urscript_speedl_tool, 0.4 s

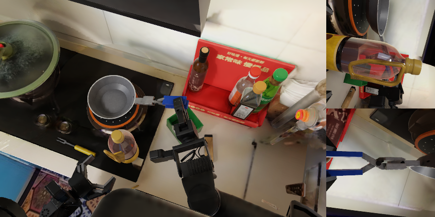R 55 712 304, -18 12 98, -34 -94 6, 36. L -190 803 129, 68 5 74, 73 -16 -66, 104. Camera 886, 0 93 38, 100 0 0

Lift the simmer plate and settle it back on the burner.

speedl(in_tool([-0.003, 0.000, 0.001, 0.00, 0.00, -0.01]), a=5) # right
rq_move(255) # right
speedl(in_tool([-0.007, 0.007, 0.022, -0.09, 0.03, 0.32]), a=5) # left
rq_move(0) # left
